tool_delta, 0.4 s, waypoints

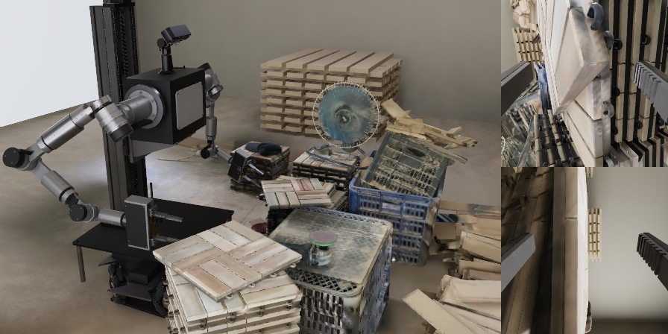R -215 705 1370, 94 3 -33, 2 -100 -4, 70. L 44 949 2417, 77 34 -54, -28 94 20, 67. Camera 918, 0 34 94, 100 0 0

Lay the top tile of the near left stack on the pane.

R500500500500500500499 L497499550501498499499
